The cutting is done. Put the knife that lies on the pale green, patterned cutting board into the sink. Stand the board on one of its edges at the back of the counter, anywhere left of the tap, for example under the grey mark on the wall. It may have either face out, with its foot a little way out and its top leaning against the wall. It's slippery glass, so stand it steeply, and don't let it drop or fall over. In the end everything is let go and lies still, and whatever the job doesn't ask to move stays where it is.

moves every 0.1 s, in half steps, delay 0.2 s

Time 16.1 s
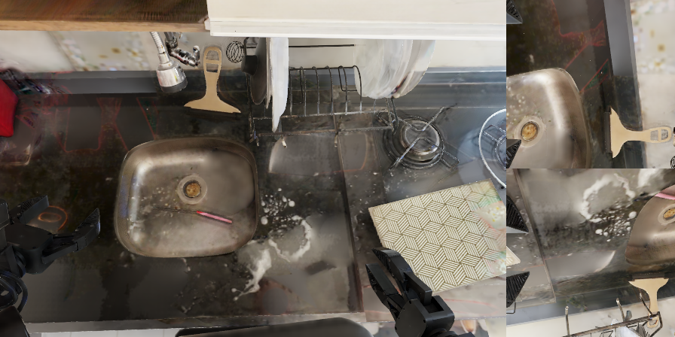C567 R563669282474552581510418556038e633574205 L419668308522560577597496475104e433655190

R551494480510502495500e488464492
R551502477507502495500
R558496475514498496500
R573500470514498493500
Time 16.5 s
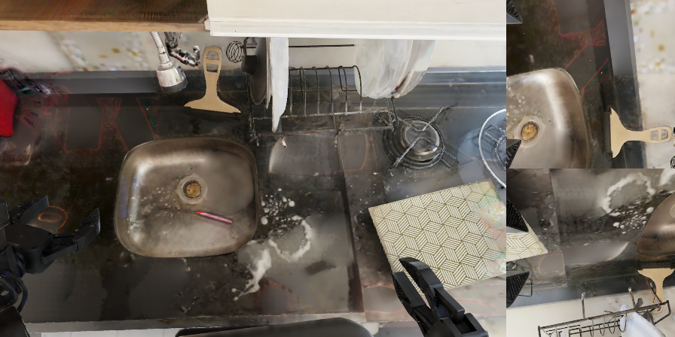C567 R575667277475545586508413548038e630564200 L419668308522560577597496475104e433655190

R551504477507500495500
R549510479508500496500
R556514477514498496500
R567522473512500495500
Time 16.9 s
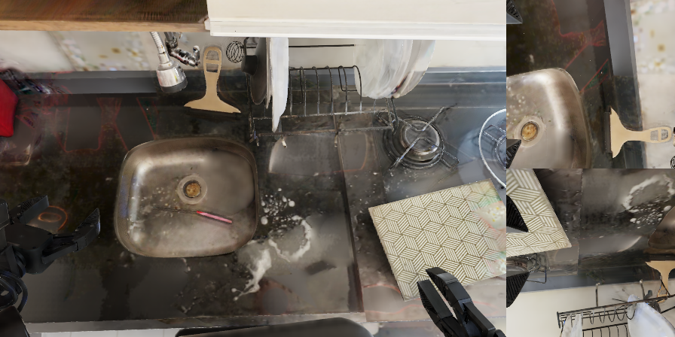C567 R586666273476538589505408540038e629561199 L419668308522560577597496475104e433655190

R544514482508500496500e510516519
R543520484508498496500e513524524
R551528480511498496500
R563536475511498496500
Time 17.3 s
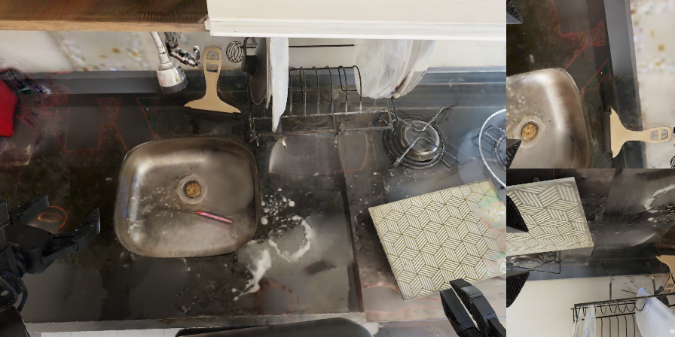C567 R597668269476530592502405531038e630565201 L419668308522560577597496475104e433655190

R540524484507498498500
R540526487508500496500
R546528486511500499500
R544532485508498496500
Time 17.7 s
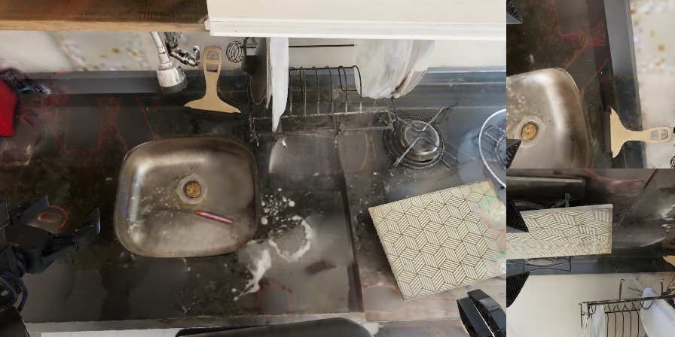C567 R607673265476524594499403524038e633572205 L419668308522560577597496475104e433655190

R533524489505498497500
R522518492504498498500
R514518499506500500500
R510520503
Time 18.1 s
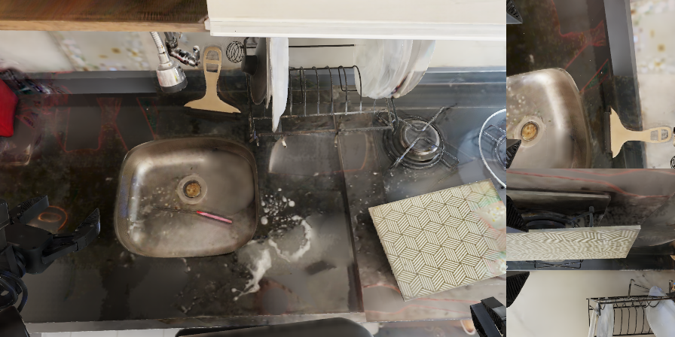C567 R616678262476518595497402518038e634580210 L419668308522560577597496475104e433655190

R506518505503498500500
R506514505
R505512504
R503510503503500500500
